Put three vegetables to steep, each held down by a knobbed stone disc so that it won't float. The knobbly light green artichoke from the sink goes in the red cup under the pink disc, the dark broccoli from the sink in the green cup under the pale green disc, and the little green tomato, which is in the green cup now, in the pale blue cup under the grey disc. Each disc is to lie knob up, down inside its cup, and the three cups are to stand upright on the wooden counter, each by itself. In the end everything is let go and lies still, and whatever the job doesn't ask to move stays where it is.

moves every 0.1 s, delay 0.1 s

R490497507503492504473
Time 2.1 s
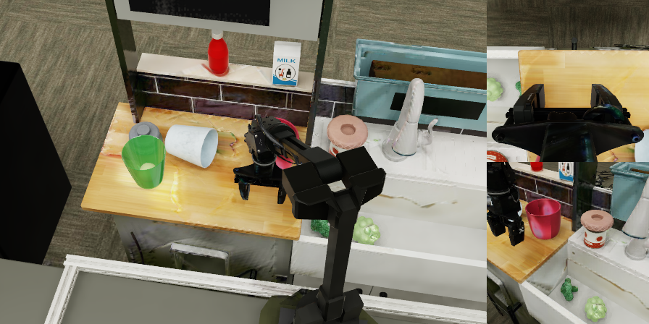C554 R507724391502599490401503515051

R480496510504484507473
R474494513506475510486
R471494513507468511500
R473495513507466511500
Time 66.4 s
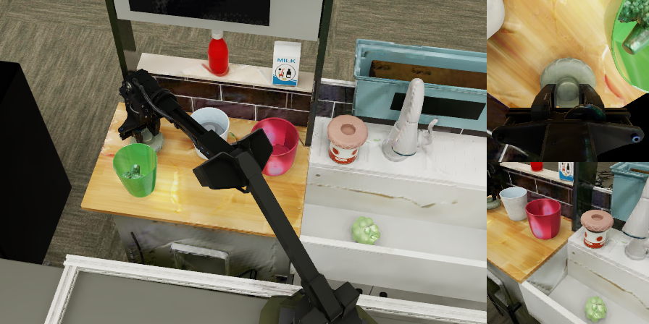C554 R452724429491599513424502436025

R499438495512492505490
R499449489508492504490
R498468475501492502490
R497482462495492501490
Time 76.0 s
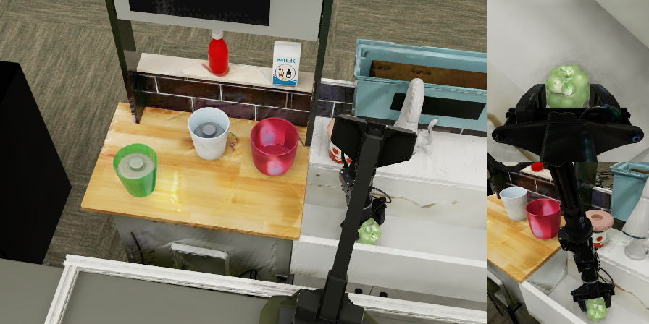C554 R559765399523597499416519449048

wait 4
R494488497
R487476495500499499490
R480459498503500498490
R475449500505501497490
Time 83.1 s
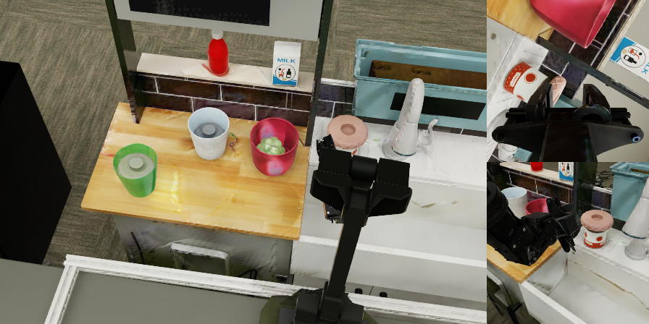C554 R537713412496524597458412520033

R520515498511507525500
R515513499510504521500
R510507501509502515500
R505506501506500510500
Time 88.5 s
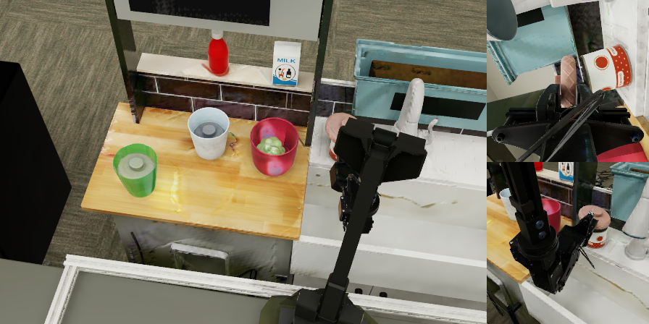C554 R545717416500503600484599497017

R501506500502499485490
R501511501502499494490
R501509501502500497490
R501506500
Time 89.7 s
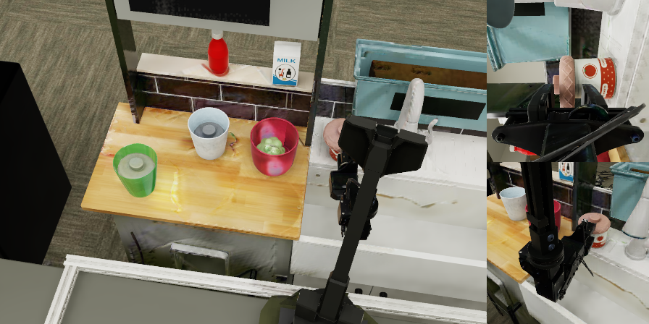C554 R545721417500501600499600499030

hold
hold
hold
R500500490499500501500
R499502480
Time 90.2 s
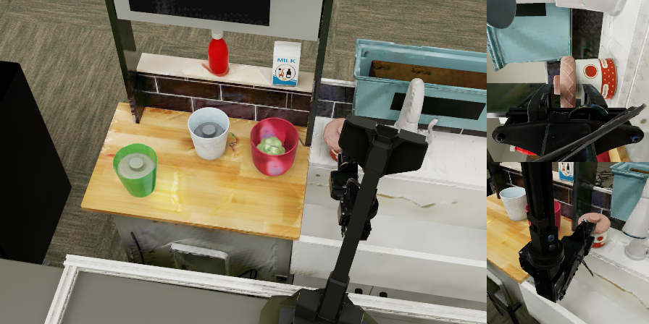C554 R546720416501499600499600501030

R498498483491501503511
R497495492483502507511
R497485498484504508505
R496481501485506507500
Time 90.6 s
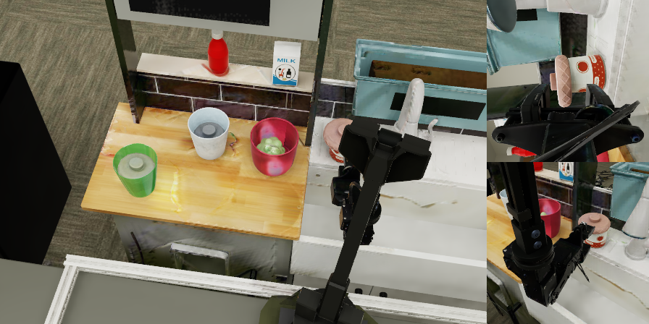C554 R547720411505519598492598481040

R493481502485506509500
R492479504487506511500
R494480504487509513500
R494481505487511514500
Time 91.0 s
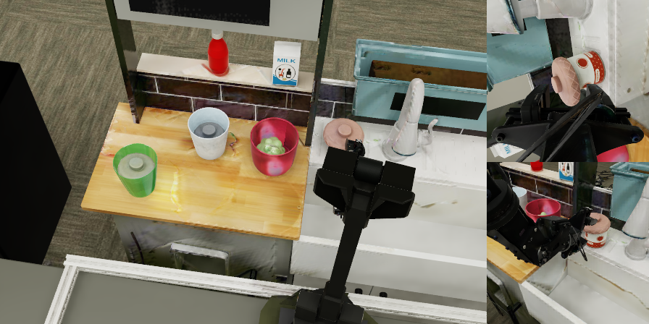C554 R545716411511545589472587459040

R493483505486512515500
R493486506485513517500
R494490508482515519500
R494494509480517520500
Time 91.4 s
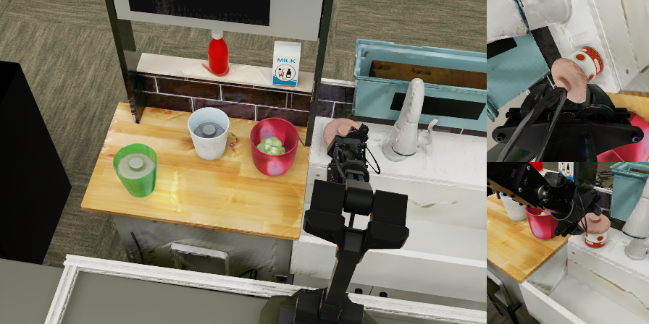C554 R545712413514569571443565449040

R494495512479520520500
R495496514477520519500
R498499516477520518500
R502501517478521518500
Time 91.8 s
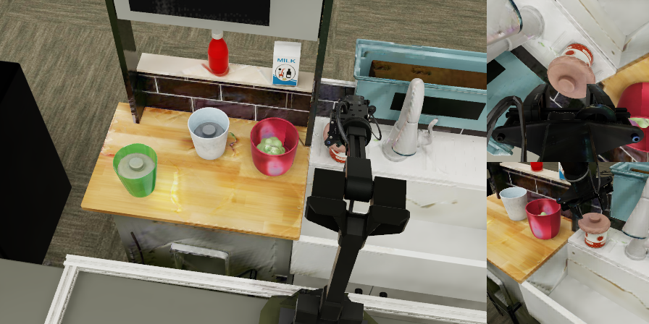C554 R544709419509590542415529456040

R501503515481517514500
R500505512483514511500
R500504507488510509500
R500504504491507506500
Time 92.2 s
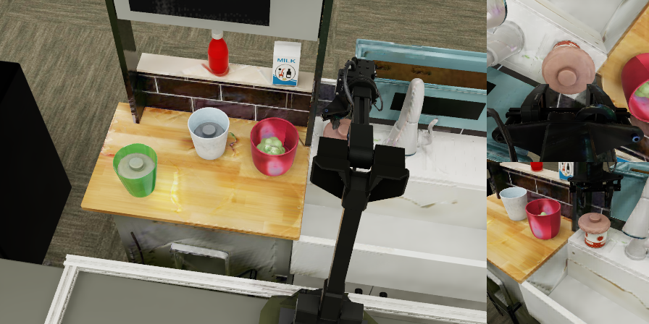C554 R544710424499598520405506469040

R500503500493505504500
R499502499496504503500
R498501498497503502500
R499500498
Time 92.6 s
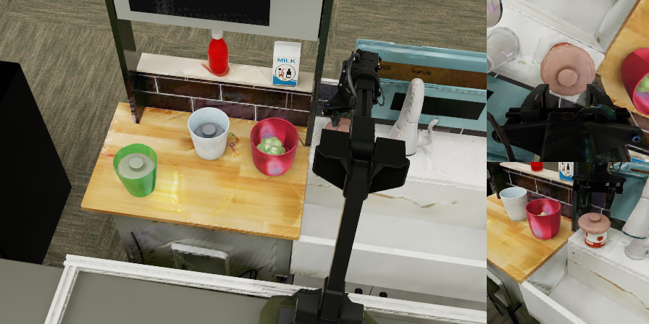C554 R544710424497599515404501473040

R499501498
R498501498
R499501498
hold
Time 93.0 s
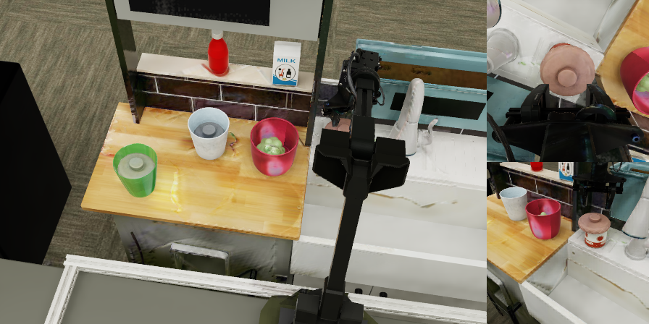C554 R544710424497599514403501474040

hold
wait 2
R501508500
R502518499501499500500
R502518500
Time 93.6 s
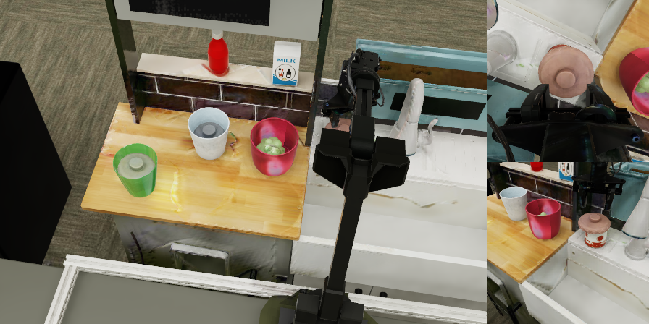C554 R544713424496599514403500475040

R501516499
R501511500
R501508500
R501505500
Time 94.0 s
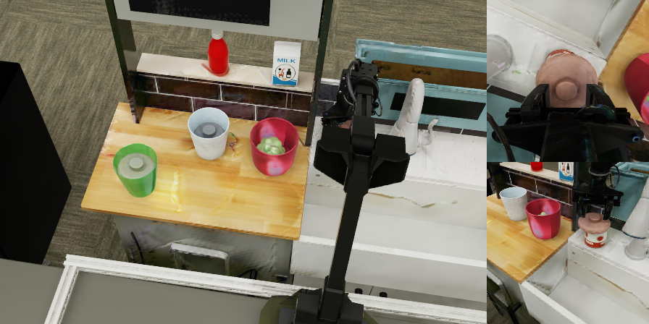C554 R544717424496599513403500475040

R500502501
hold
hold
R501501500500499499460
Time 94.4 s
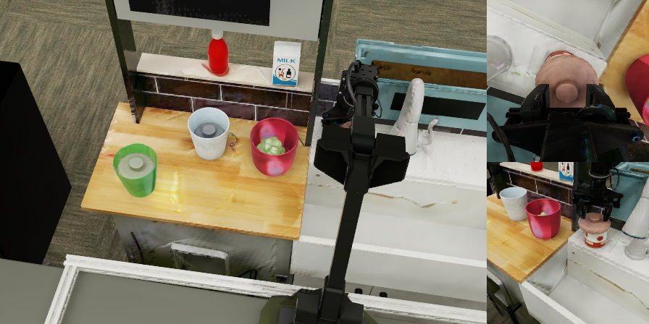C554 R544718424496599513403499475040

R500501501500499499460
R500500500500499500476
R500501500500499500477
R500501500500500500477
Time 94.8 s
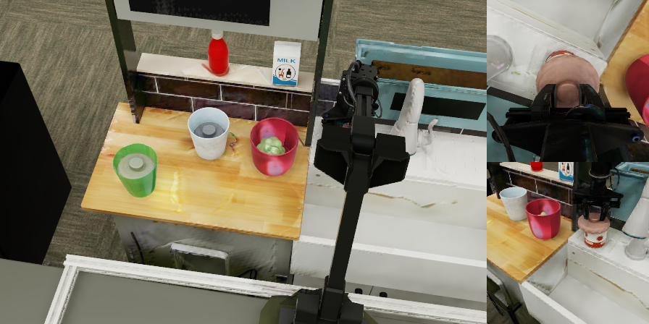C554 R544718424496599513403500475025

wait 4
R500487499501501500490
R499473498503502500490
R488469486502501502490
R477466475502501503490
R464471476501498503490
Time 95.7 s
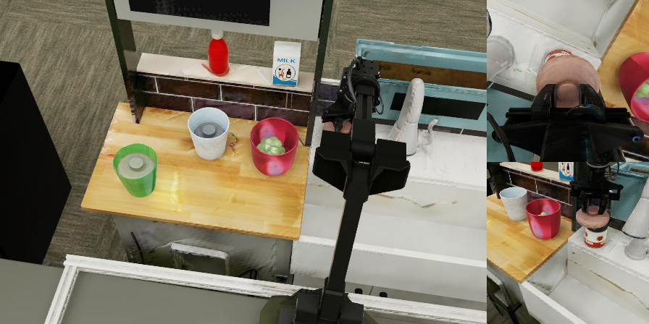C554 R542710419495599515403498477025

R456476482501493502490
R449486492500486499490
R448494499499482497490
R454500504499484497490
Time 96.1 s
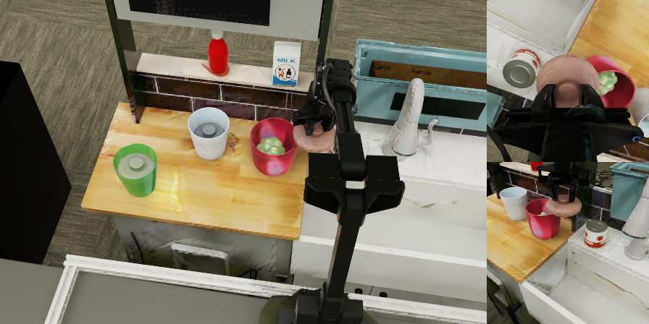C554 R524705415491599513407497463025

R463502508499487497490
R476502509500492498490
R484501508500496498490
R491499507
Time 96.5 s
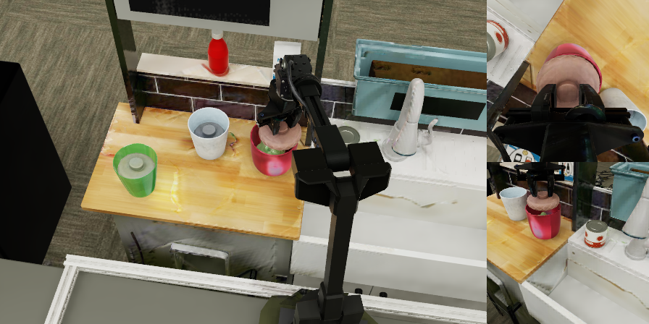C554 R514708418492599511413498451025

R494498506500499499490
R496497502
R498496501
R498496499
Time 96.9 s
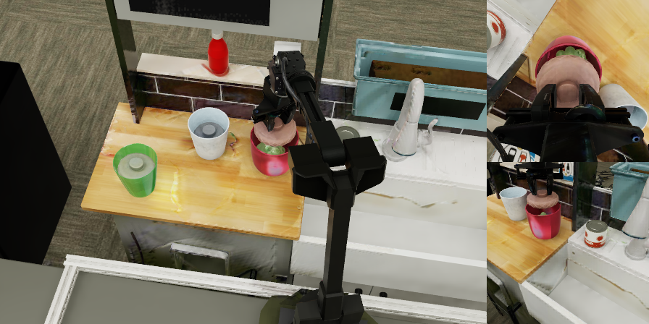C554 R512707420492599511413499451025

R499496500
R499496499
R499496499
R499498500
R499498500
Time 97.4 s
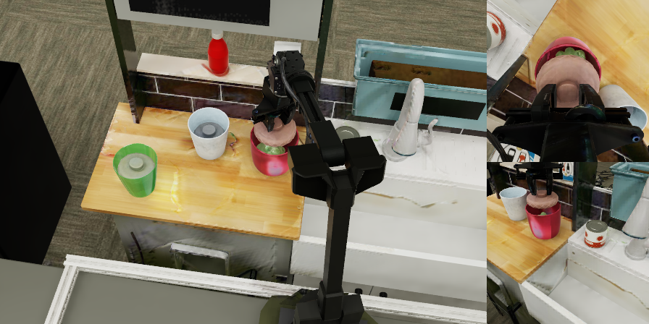C554 R512707420493599511413499451025

R499498500
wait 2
R503508501
R506517502501500500490
R504522500
R502525499499501501490
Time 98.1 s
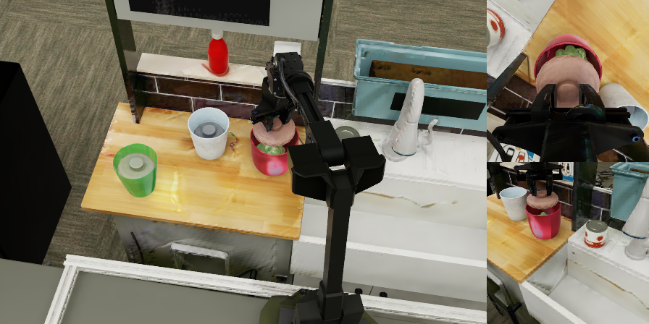C554 R512711420493599512413500451025

R501520499
R501515499
R502510500
R501508499
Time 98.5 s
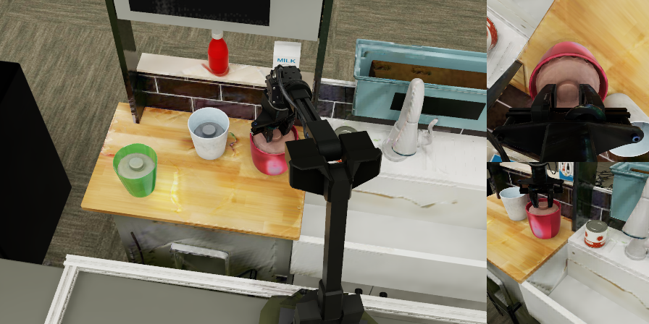C554 R512716420493599511413500451025

R501505499500500501514
R501503500500500501507
R501502500
R501503499
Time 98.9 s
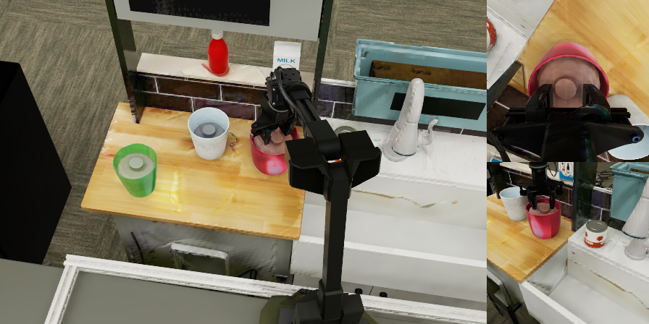C554 R512717420493599512413500451032

R501503499
R501502500
hold
R501502499
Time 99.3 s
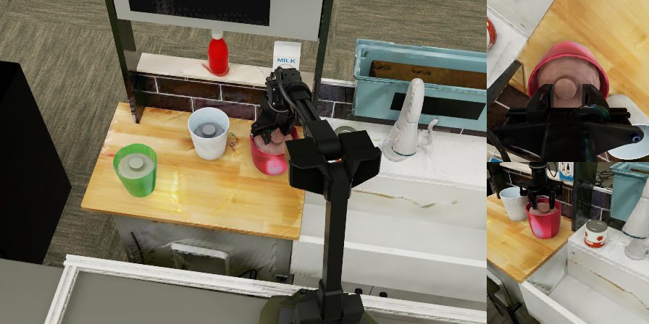C554 R512717420493599512413500450032

R500502499
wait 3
R500487501501499500500
R500473501
R504474493501501501509
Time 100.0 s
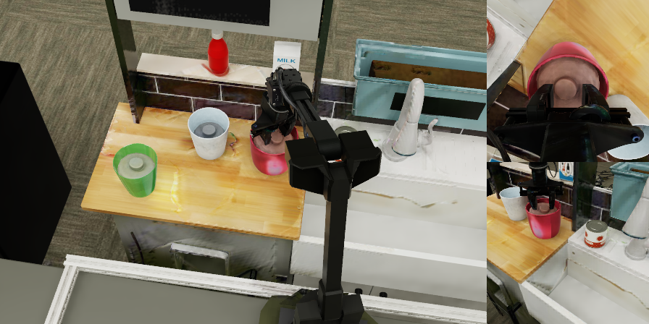C554 R512715419493599510413499450032

R508477486502502501509
R513478475502503500505
R518480467501505500500
R517480470502505500500
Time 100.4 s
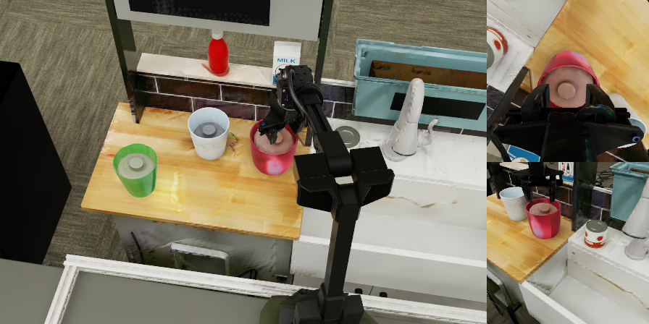C554 R517707411492599514411500454040

R515483476503505500500
R510488482502504500500
R507491487501503500500
R505494491
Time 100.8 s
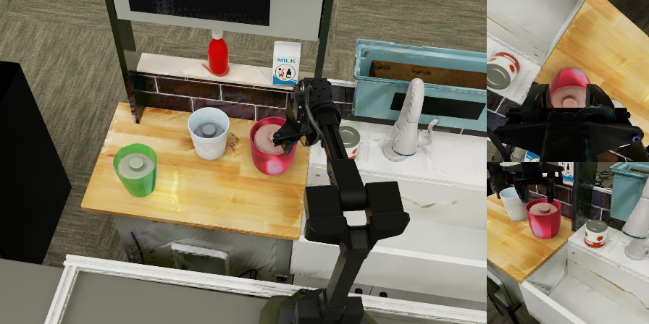C554 R521703404493598517409501458040

R504495493501501500500
R502496496
R500497498
R500498499
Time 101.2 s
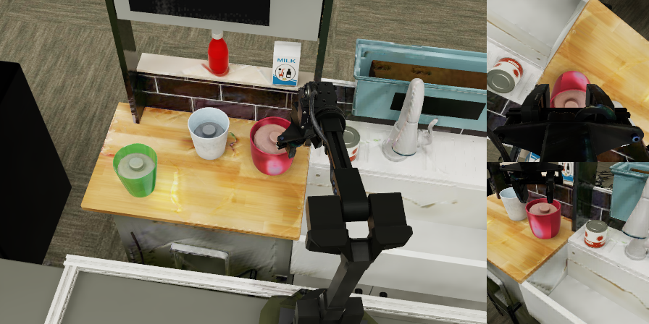C554 R522702402493598518409501459040

R500498499
R500498500
R500498500
R500498500
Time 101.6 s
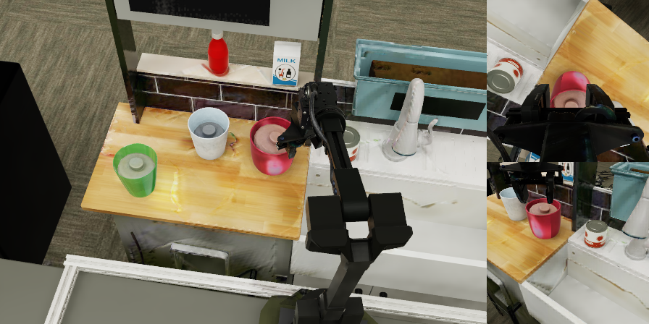C554 R522702402493598518409501459040

hold
hold
hold
hold
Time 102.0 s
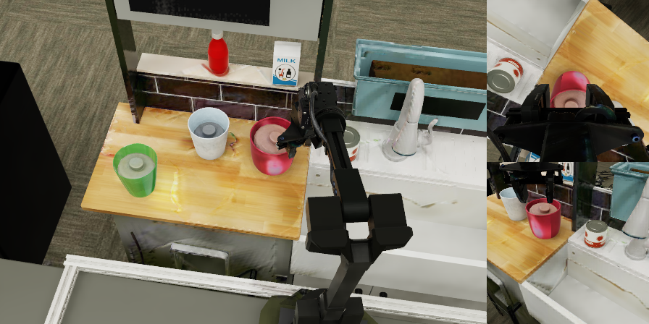C554 R522702402493598518409501459040

hold
hold
hold
hold
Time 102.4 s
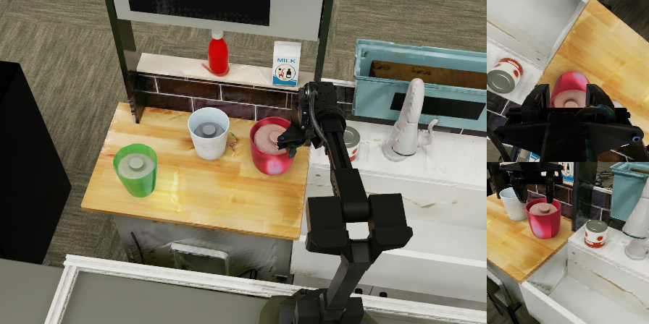C554 R522702402493598518409501459040

done
